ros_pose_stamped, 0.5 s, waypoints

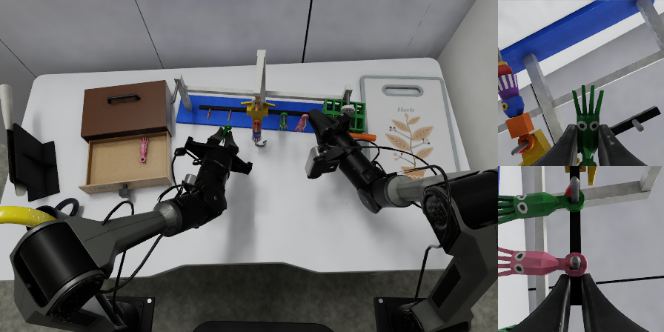R 418 -120 157, 83 55 -7, 14 -8 99, 8. L 375 83 154, 90 -6 -42, 25 88 41, 15. Camera 3 -5 844, 40 4 -92, 0 -100 -4
right_pose: {position: {x: 0.4177, y: -0.1197, z: 0.1568}, orientation: {x: 0.391, y: 0.618, z: 0.623, w: 0.277}}
right_gripper: {position: 0.0076}
left_pose: {position: {x: 0.3753, y: 0.0830, z: 0.1538}, orientation: {x: 0.222, y: 0.814, z: 0.106, w: 0.527}}
left_gripper: {position: 0.0149}

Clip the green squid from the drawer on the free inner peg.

right_pose: {position: {x: 0.4178, y: -0.1197, z: 0.1565}, orientation: {x: 0.391, y: 0.618, z: 0.623, w: 0.276}}
right_gripper: {position: 0.0000}
left_pose: {position: {x: 0.3866, y: 0.0839, z: 0.1482}, orientation: {x: 0.218, y: 0.813, z: 0.112, w: 0.528}}
left_gripper: {position: 0.0000}
